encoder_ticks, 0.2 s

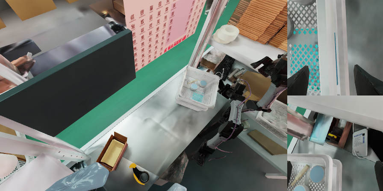R joints -57 74 139 -87 -1 27, 130 -394 498, 52 -77 -38, -83 -35 -43, 87. L joints -72 104 105 -42 -15 16, 203 -212 262, 48 -61 -63, -88 -30 -38, 47. Camera 255 707 1260, 36 -36 -86, -71 -70 -1
1400,2890,3629,1055,2035,2356,87,1233,3229,3243,1572,1874,2233,47

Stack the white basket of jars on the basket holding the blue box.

1400,2890,3629,1055,2035,2356,87,1222,3197,3271,1541,1854,2212,48
